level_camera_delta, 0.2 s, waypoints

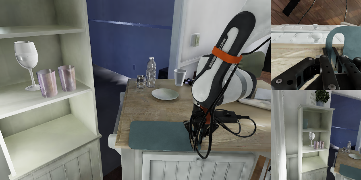R 251 478 583, -1 100 -2, -100 -1 3, 14. Camera 496, 0 40 92, 100 0 0

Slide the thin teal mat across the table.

R500501500500500500487
